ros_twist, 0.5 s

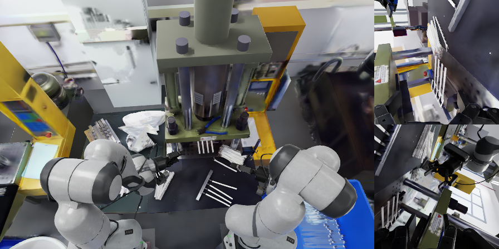R 316 -263 258, 44 89 -11, -34 28 90, 47. L 411 -2 199, 42 -83 -36, -3 38 -92, 88. Camera -101 -28 1327, 53 -1 -85, -6 -100 -2

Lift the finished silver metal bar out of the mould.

right_twist: {linear: {x: 0.023, y: 0.003, z: -0.038}, angular: {x: 0.23, y: 0.25, z: -0.14}}
right_gripper: {position: 0.048}
left_twist: {linear: {x: 0.045, y: -0.086, z: -0.058}, angular: {x: -0.10, y: 0.25, z: 0.26}}
left_gripper: {position: 0.088}
